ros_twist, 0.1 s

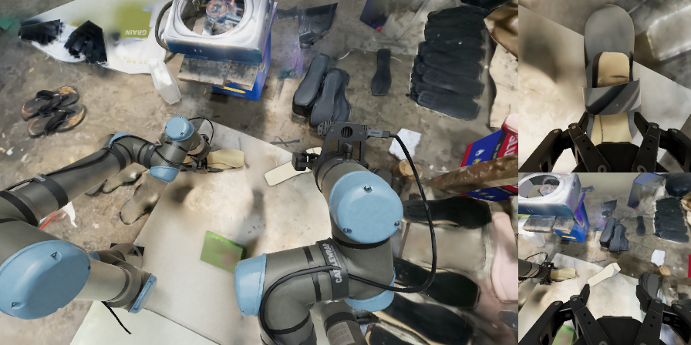R 372 -365 420, 50 0 -87, -1 -100 0, 88. L 444 32 26, 0 -1 -100, 99 11 0, 88. Camera 189 -261 980, 22 8 -97, 11 -99 -5

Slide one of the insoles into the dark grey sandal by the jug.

right_twist: {linear: {x: 0.000, y: 0.000, z: 0.000}, angular: {x: 0.00, y: 0.00, z: 0.00}}
right_gripper: {position: 0.088}
left_twist: {linear: {x: 0.003, y: -0.043, z: 0.058}, angular: {x: 0.00, y: 0.00, z: 0.00}}
left_gripper: {position: 0.088}
